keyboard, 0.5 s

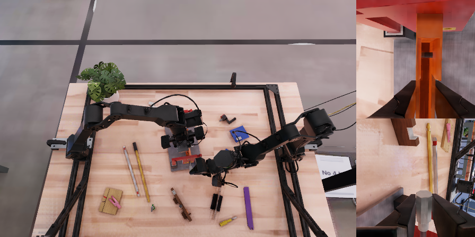R 48 938 208, -85 51 -13, -50 -86 -8, 13. L 27 954 325, 28 94 -21, -95 25 -16, 14. Camera 1029, -1 90 43, 100 1 0

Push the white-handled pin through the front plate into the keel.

R> a2 r2 w6 x13 L> x14
